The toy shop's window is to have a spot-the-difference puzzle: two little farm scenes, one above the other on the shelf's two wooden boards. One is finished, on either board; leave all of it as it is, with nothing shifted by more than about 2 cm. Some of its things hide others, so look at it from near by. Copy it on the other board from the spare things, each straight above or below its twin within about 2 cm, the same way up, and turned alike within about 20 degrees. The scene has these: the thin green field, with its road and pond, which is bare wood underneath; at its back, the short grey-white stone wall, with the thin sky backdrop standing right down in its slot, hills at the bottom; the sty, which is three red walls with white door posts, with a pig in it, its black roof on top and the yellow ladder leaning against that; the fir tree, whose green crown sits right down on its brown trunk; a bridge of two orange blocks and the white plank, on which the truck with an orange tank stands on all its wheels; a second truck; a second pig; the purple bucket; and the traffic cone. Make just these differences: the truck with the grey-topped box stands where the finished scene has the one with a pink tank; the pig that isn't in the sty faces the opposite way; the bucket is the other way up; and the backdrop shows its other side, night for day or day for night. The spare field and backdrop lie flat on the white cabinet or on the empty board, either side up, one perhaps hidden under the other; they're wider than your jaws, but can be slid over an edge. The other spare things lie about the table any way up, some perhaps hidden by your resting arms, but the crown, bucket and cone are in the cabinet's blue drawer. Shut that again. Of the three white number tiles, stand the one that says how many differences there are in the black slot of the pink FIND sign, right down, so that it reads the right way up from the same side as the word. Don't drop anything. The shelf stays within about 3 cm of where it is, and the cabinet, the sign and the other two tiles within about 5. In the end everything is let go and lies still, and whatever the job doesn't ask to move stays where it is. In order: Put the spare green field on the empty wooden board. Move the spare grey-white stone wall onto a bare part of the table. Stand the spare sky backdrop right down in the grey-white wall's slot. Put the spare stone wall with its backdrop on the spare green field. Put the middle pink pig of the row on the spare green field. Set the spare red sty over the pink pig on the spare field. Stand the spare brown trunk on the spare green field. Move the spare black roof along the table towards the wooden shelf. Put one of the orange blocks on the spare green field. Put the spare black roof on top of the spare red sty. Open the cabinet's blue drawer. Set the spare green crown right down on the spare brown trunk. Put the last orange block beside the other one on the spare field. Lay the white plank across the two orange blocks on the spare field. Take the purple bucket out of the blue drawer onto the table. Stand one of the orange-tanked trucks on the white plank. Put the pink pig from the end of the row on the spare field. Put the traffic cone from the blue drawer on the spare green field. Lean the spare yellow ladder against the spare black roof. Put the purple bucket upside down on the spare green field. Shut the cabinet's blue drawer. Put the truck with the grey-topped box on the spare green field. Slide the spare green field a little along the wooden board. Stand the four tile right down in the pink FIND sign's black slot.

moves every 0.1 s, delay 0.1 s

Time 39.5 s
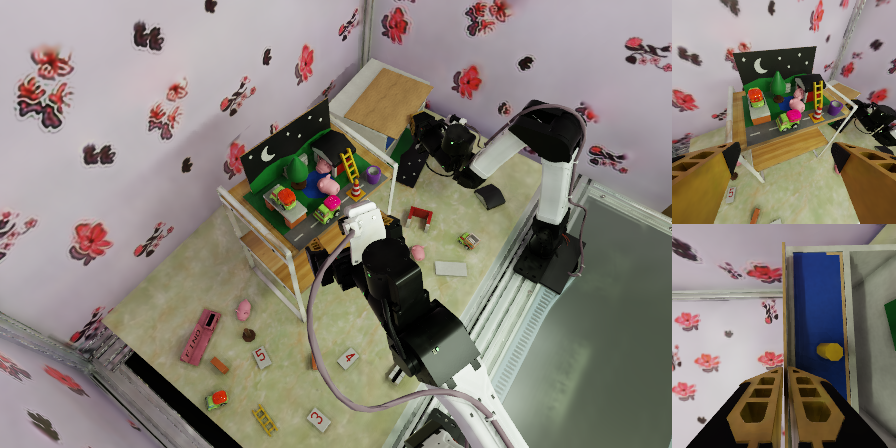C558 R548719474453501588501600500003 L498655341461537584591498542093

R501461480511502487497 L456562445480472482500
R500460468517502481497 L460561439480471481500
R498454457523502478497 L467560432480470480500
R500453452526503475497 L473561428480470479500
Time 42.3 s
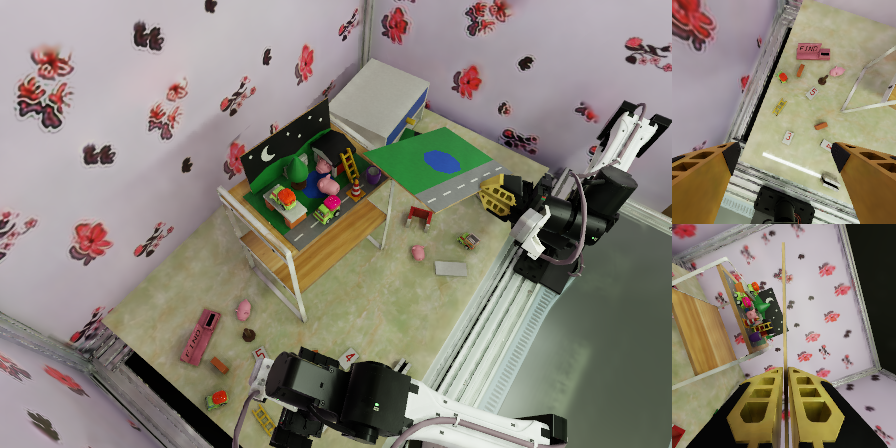C558 R558651359406489533520405524003 L477693283452587513526500597093

R494536448516491494497
R490541452511493496497
R483544462504496498497
R480544468499497500497
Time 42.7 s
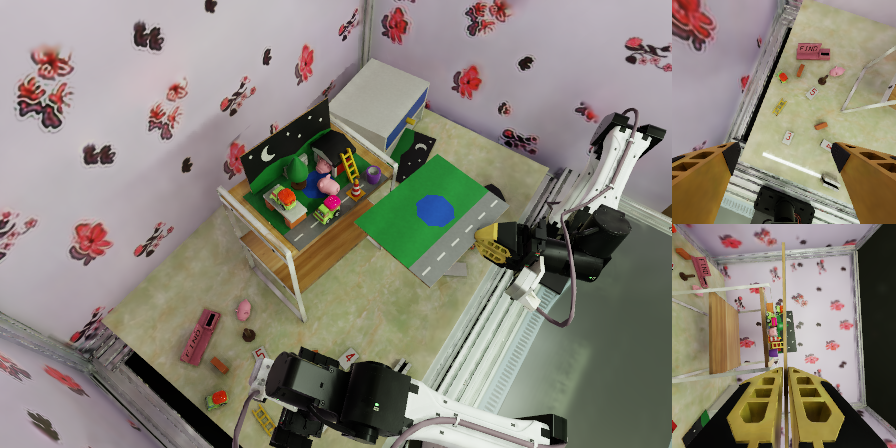C558 R555664343403493523508400502003 L477693283452587513526500597093

R478546475495498502497
R478547479492498503497
R477549487490500503497
R477548491488500504497
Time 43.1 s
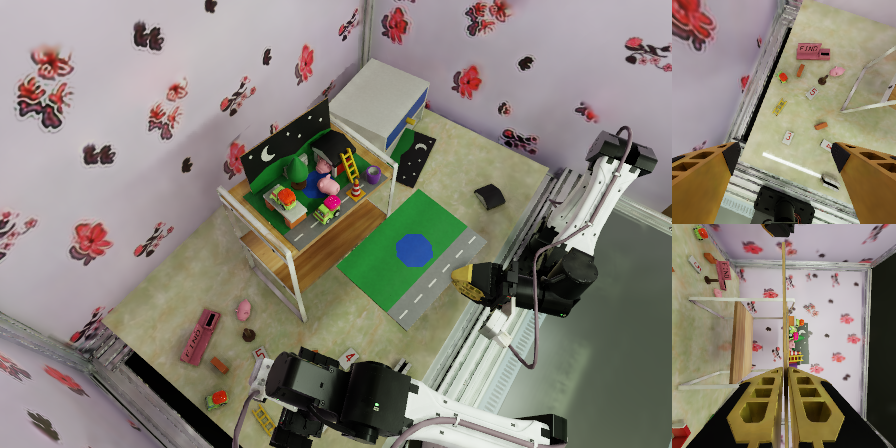C558 R547682333403496522503400495003 L477693283452587513526500597093

R478549497487500504497
R479550501487501504497
R483551506489501503497
R487551509490502502497
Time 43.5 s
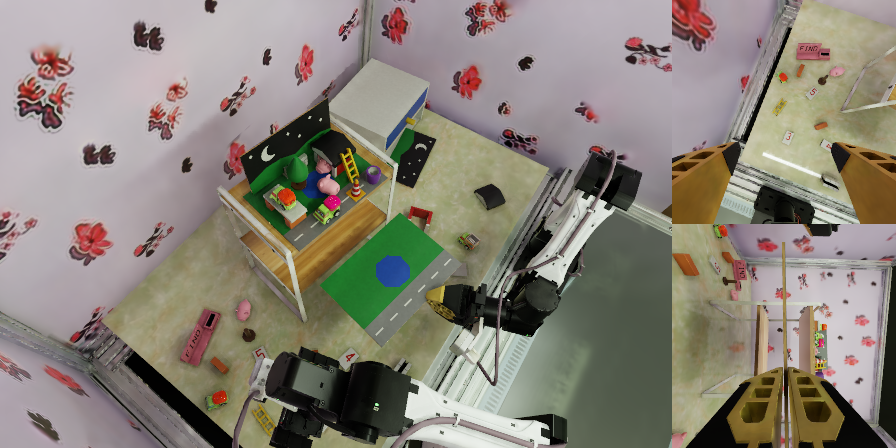C558 R539700332403499525500400495003 L477693283452587513526500597093

R493540510492501502497
R498529508494501501497
R496508501493500503497
R493494495492500505497
